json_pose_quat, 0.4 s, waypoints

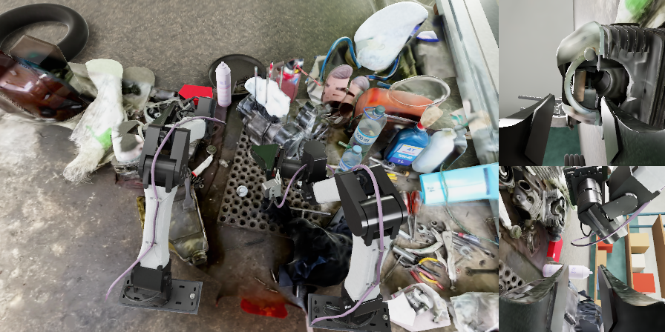R 399 37 244, 16 98 -10, 14 8 99, 32. L 469 383 208, 16 98 -15, 0 -15 -99, 52. Camera -118 21 1012, 52 3 -85, 10 -99 2
{"right": {"position": [0.399, 0.037, 0.244], "rotation": [0.012, 0.104, 0.735, 0.670], "gripper": 0.032}, "left": {"position": [0.469, 0.383, 0.208], "rotation": [0.648, -0.757, 0.052, -0.062], "gripper": 0.052}}

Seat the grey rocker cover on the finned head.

{"right": {"rotation": [0.012, 0.103, 0.735, 0.670]}, "left": {"position": [0.467, 0.384, 0.209], "rotation": [0.654, -0.752, 0.055, -0.051]}}
